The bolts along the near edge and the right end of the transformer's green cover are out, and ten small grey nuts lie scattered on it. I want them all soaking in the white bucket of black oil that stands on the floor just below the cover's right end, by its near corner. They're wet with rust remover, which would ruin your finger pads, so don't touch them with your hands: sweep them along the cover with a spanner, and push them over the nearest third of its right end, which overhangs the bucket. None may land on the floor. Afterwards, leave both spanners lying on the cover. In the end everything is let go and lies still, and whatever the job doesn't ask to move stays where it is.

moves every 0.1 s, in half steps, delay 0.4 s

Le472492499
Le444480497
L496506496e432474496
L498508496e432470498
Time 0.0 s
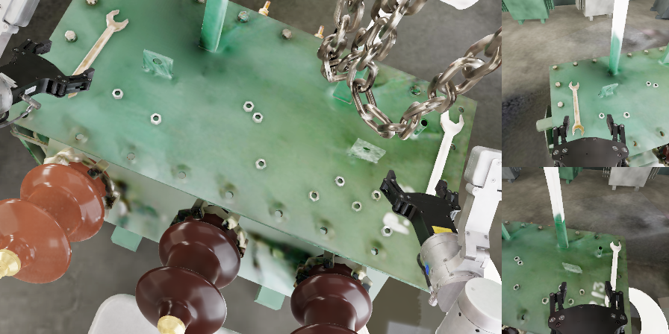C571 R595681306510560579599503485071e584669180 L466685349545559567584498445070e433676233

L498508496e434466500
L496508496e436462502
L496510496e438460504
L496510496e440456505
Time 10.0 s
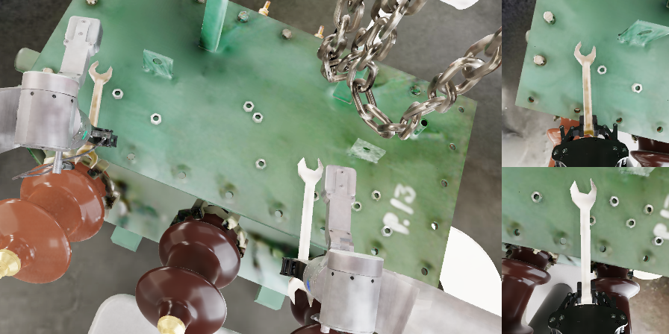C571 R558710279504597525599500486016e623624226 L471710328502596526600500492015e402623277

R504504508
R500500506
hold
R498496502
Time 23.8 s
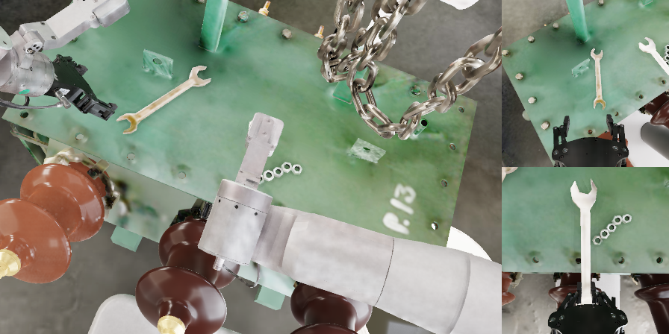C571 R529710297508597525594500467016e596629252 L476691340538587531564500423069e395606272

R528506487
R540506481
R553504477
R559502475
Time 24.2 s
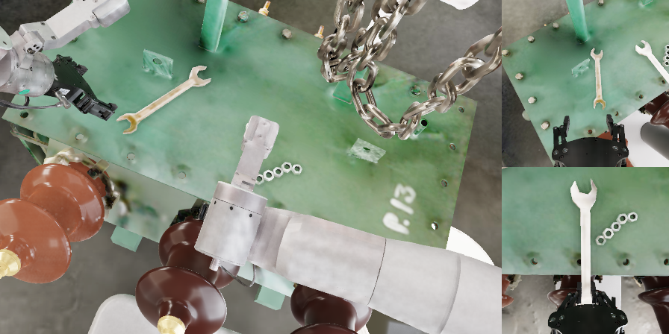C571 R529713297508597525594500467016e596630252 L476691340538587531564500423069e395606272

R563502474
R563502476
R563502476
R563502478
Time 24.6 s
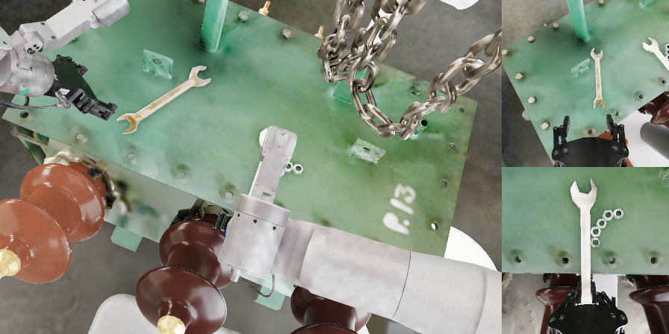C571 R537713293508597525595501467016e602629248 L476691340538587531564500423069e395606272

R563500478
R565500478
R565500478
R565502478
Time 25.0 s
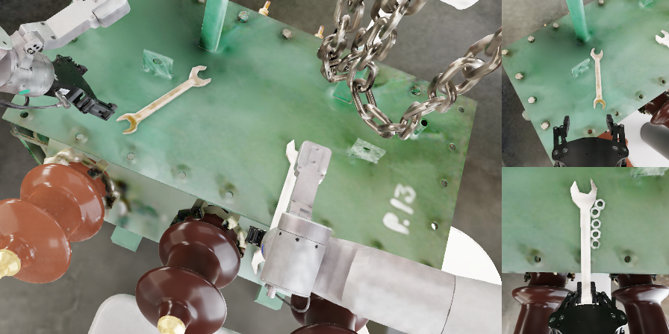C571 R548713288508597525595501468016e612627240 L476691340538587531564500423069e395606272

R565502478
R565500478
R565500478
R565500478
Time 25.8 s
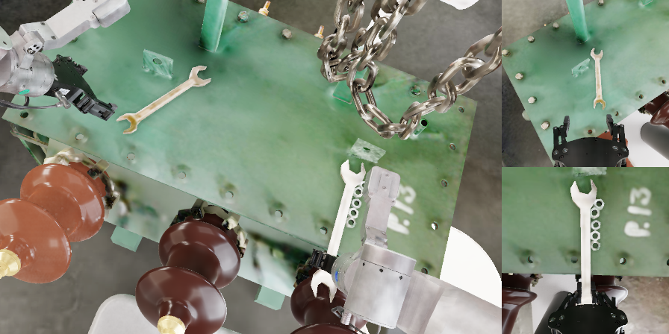C571 R572713280508597525595501468016e627619222 L476691340538587531564500423069e395606272

R520502490
R520502490
R522502487
R518500492
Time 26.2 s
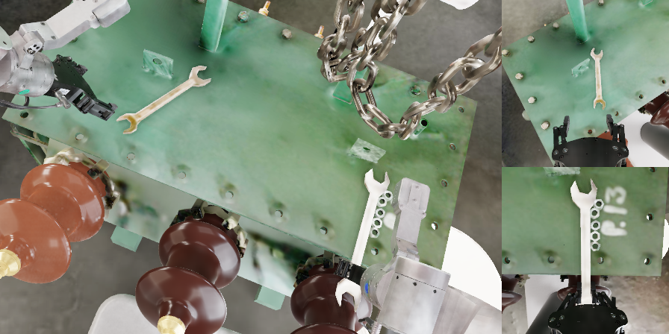C571 R581713277508596525594501466016e630616214 L476691340538587531564500423069e395606272

R516500492
R516500492
R514500492
R514500492
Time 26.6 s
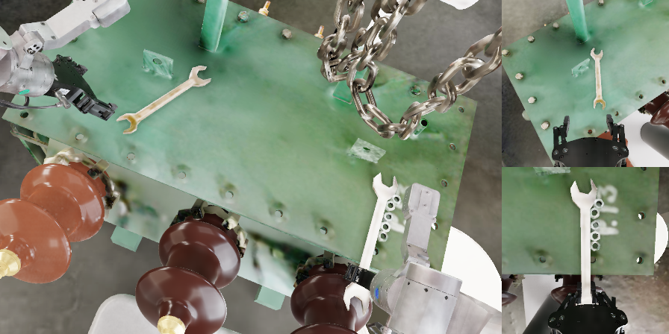C571 R584714275508596525594501466016e631615210 L476691340538587531564500423069e395606272

R512500494
R508502496
hold
hold
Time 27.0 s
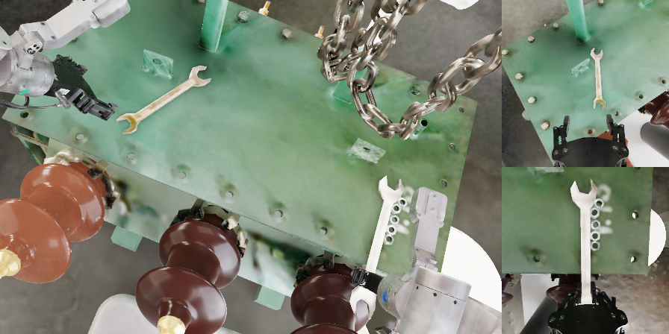C571 R586713274508596525594501466016e632614208 L476691340538587531564500423069e395606272

hold
R508500498
R514500496
R528500489
R540500485
R553500477
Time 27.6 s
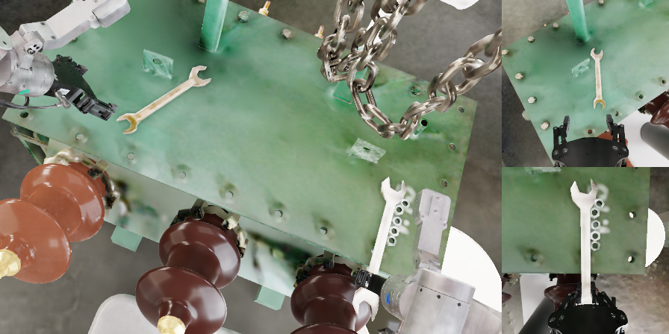C571 R587713273508597525594501466016e632614207 L476691340538587531564500423069e395606272

R561500470
R565500466
R559500467
R539500479
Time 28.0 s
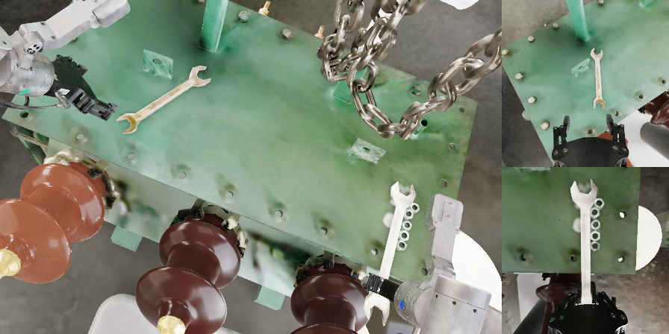C571 R593714271508597525594501467016e633612202 L476691340538587531564500423069e395606272

R534500483
R532500485
R530500485
R522500489
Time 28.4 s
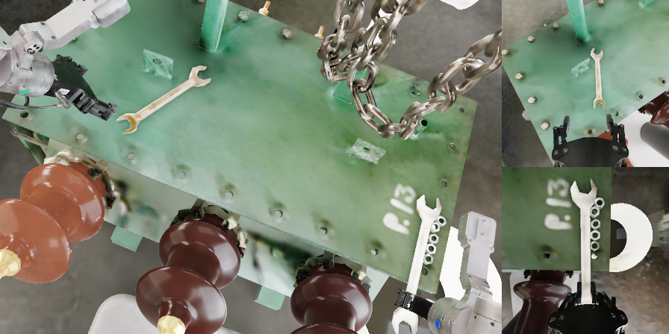C571 R604714265508597525594501467016e634608192 L476691340538587531564500423069e395606272

R520500492
R514482494
R508466496
R502472504
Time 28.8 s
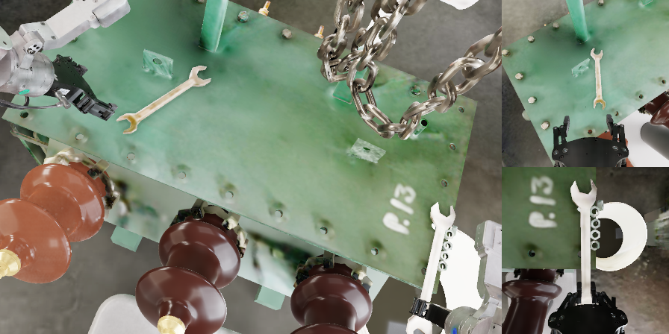C571 R609714263508597525594501466016e634607187 L476691340538587531564500423069e395606272

R502490504
hold
hold
hold
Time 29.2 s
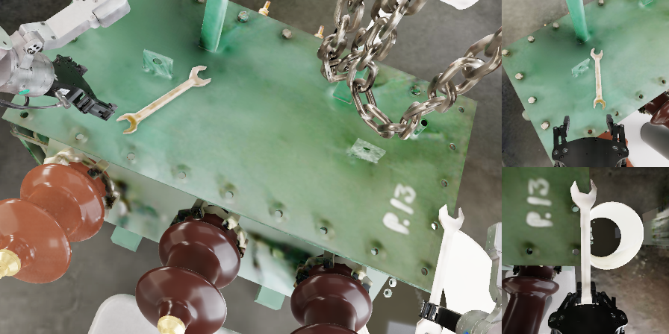C571 R611710261508597525594501466016e634605184 L476691340538587531564500423069e395606272

hold
hold
hold
hold
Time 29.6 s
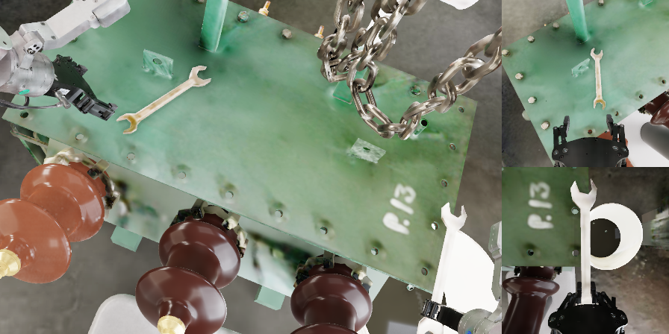C571 R611709262508597525594501466016e634605183 L476691340538587531564500423069e395606272

R500498516
R499498534
R499498554
R498500564
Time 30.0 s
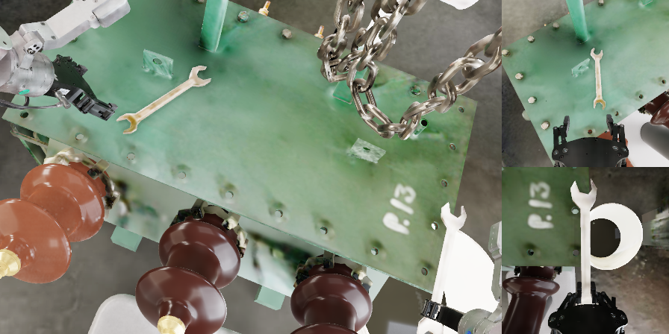C571 R611709262508597525594501466016e634605184 L476691340538587531564500423069e395606272

R498500570500500498490
R498498570
R496498570
R498498562
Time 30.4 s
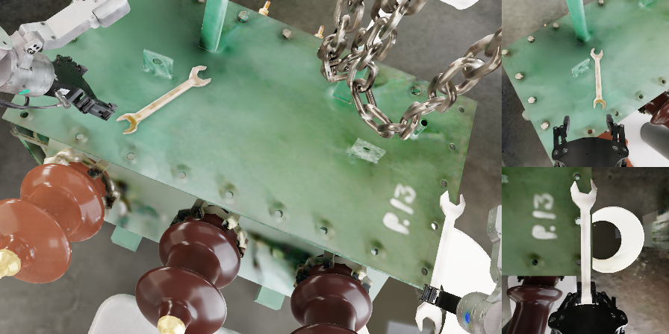C571 R611709269508597524594501465016e634606190 L476691340538587531564500423069e395606272

R497500542
R499500534e495516524
R499500532500502500490e495518522
R497504524
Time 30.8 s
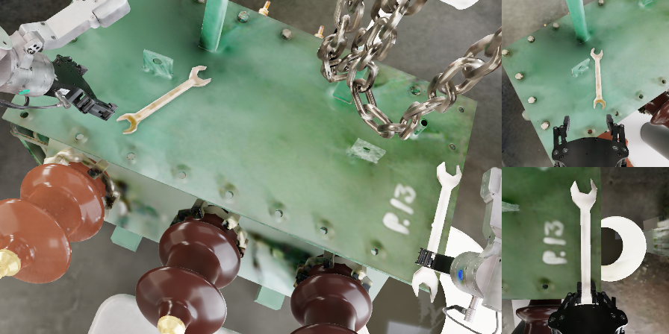C571 R611709280509597524594500465016e634609200 L476691340538587531564500423069e395606272

R496512514
R498514512
R498512506
R498512502
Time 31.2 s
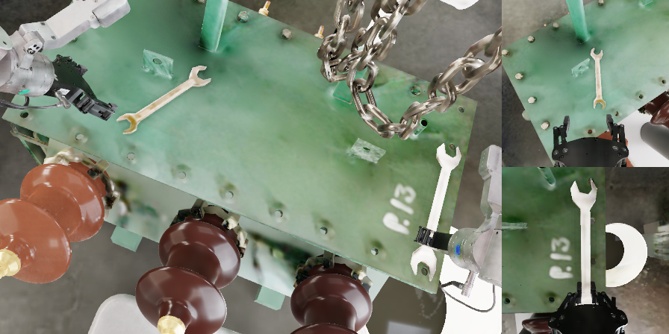C571 R611709289509596525593500464016e633611207 L476691340538587531564500423069e395606272

R498516500
R498518500
R498512500
R498510500
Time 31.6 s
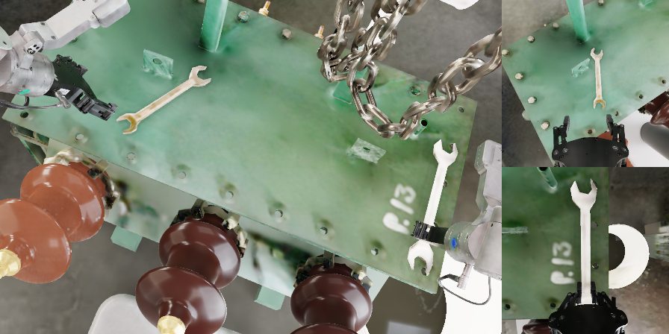C571 R611711291509597524593500464016e632613209 L476691340538587531564500423069e395606272

R498512500
R498510498
R498504498
R500502500
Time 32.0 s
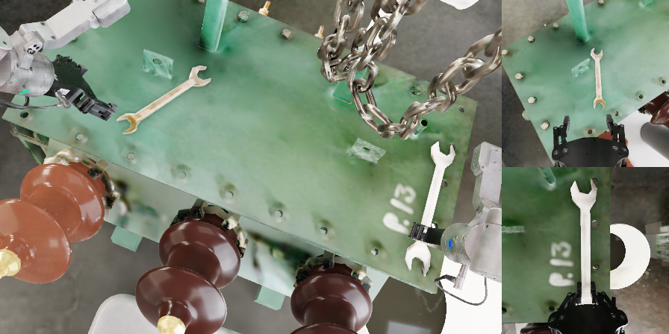C571 R611713291509597524593500464016e632613210 L476691340538587531564500423069e395606272

hold
R500502500500500500540
R500502500500500500540
R500502500500500500540
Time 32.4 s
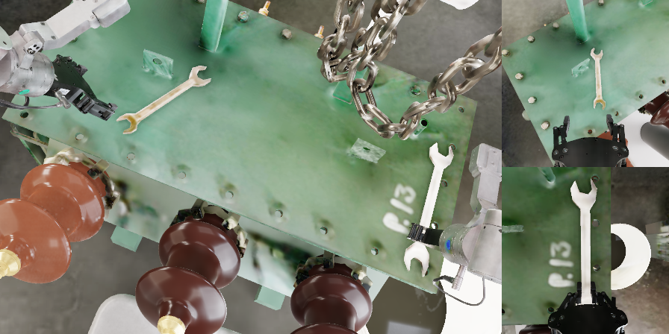C571 R611714291509597524593500464016e632614210 L476691340538587531564500423069e395606272

R500502500500500500527
R498502500500500500514
R498502500500500500506
hold
hold
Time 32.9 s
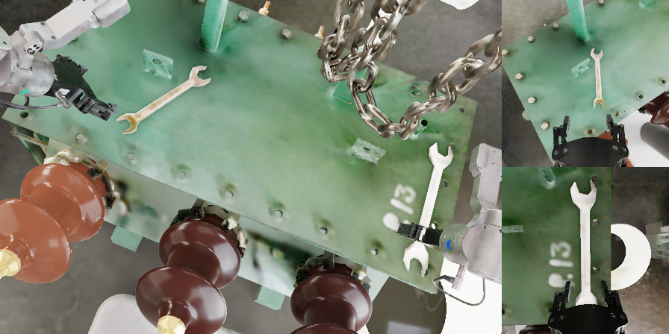C571 R611714291509597524593500464056e632614210 L476691340538587531564500423069e395606272

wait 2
R500486500
R500472500
R500446498504500500500
R500428496508500498500
R498424488516500494500
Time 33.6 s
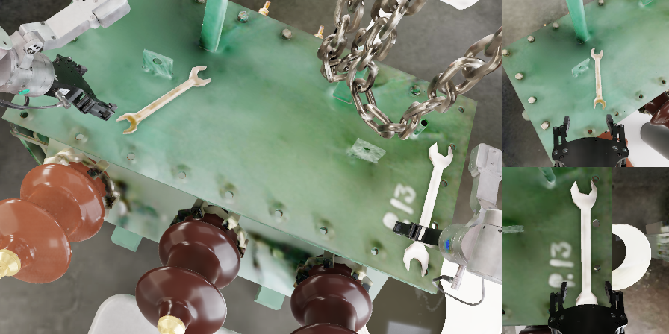C571 R611714291509597524593500464070e632613210 L476691340538587531564500423069e395606272

R496428482524500491500
R491440472526500491500
R491450466528500489500
R493474474516500494500
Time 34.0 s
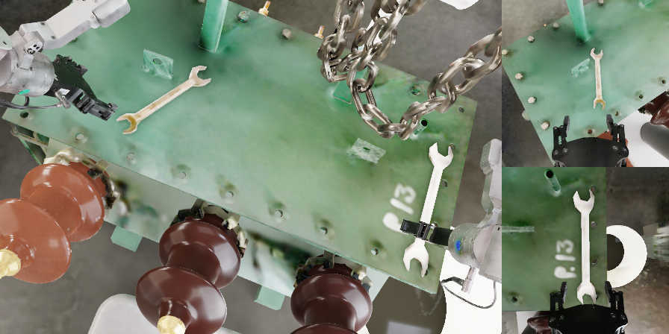C571 R610705290510596526593500464070e633611206 L476691340538587531564500423069e395606272

R496496482
hold
hold
hold
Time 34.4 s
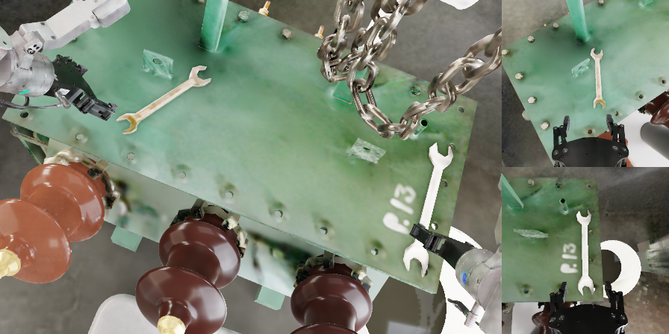C571 R608692286517588545594500465070e634607192 L476691340538587531564500423069e395606272

hold
hold
hold
hold
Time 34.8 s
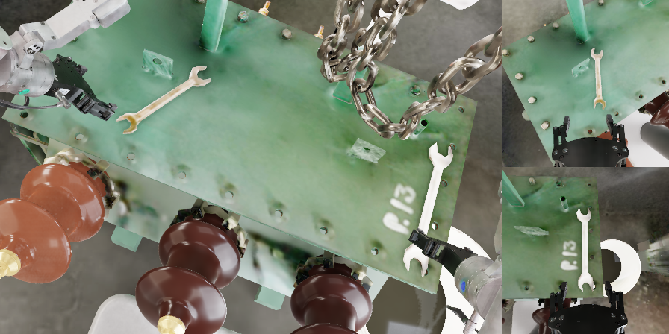C571 R608692285517587545594500465070e634606191 L476691340538587531564500423069e395606272

hold
hold
hold
hold
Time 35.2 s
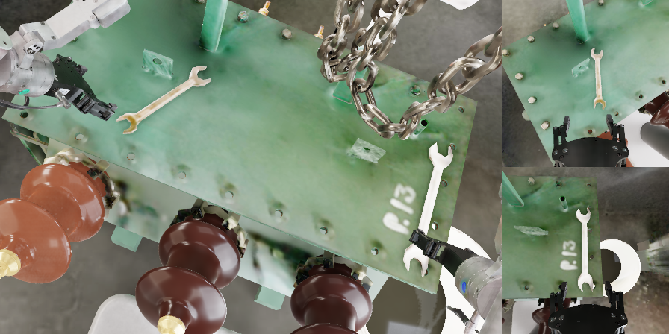C571 R608692284517588545594500465070e634606190 L476691340538587531564500423069e395606272

hold
hold
hold
hold
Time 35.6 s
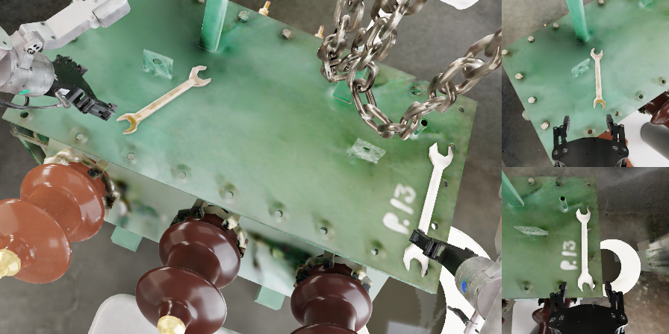C571 R608692284517587545594500465070e634606190 L476691340538587531564500423069e395606272

done
